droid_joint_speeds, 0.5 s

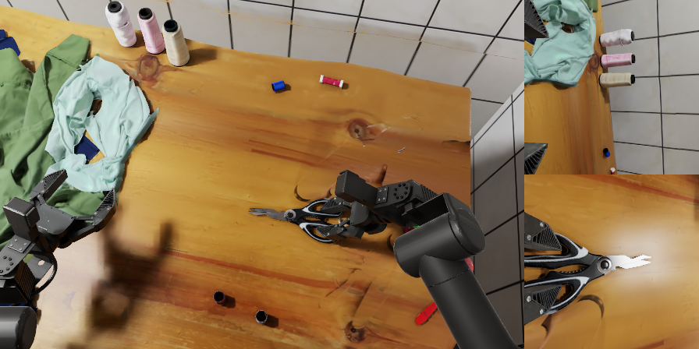R joints -32 -42 35 -97 2 34 72, 486 -147 18, 6 57 -82, 99 -11 -1, 43. L joints 20 20 22 -128 19 32 -23, 480 337 125, 94 -24 -26, -25 -97 -3, 108. Camera 150 -49 949, 41 5 -91, 12 -99 0

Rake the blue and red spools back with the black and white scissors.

[0.00, 0.01, 0.00, 0.01, 0.00, 0.00, 0.00, 0.50, 0.00, 0.00, 0.00, 0.00, 0.00, 0.00, 0.00, 0.00]
